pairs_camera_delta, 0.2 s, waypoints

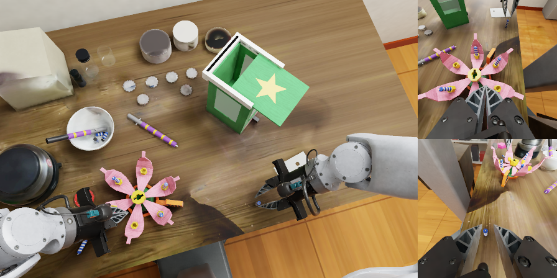R 125 149 811, -69 41 60, -34 -91 23, 21. L -197 173 762, 50 1 87, 40 88 -24, 0. Camera 870, 4 -28 -96

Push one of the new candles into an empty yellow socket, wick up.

R: position x=+0 y=+9 z=+17 rotation rx=-0.5 ry=+0.2 rz=-0.5 grip=+1 | L: position x=+7 y=-1 z=+17 rotation rx=-0.3 ry=+0.1 rz=+0.2
